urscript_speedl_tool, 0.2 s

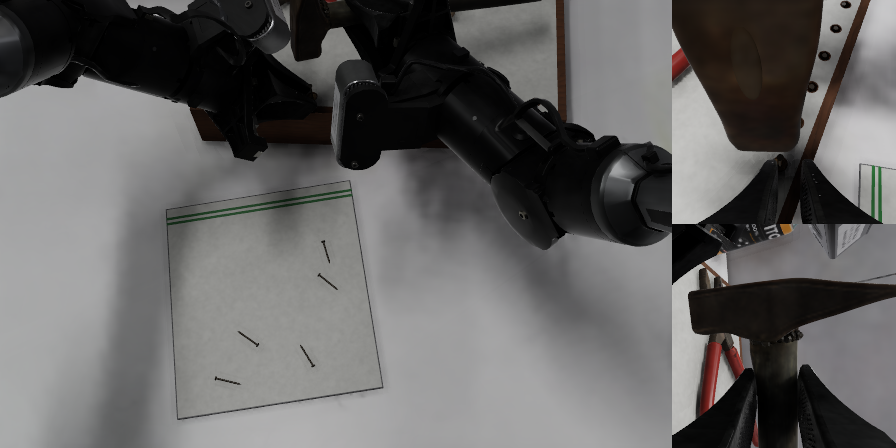R -29 564 462, -57 16 80, 14 -95 29, 21. L -90 643 443, 65 73 19, 28 0 -96, 12. Camera 707, -8 89 45, 100 9 0

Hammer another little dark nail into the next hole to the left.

speedl(in_tool([0.001, -0.009, 0.004, -0.01, 0.01, -0.02]), a=5) # right
rq_move(255) # right
speedl(in_tool([-0.001, 0.002, -0.079, 0.03, 0.01, -0.02]), a=5) # left
rq_move(224) # left
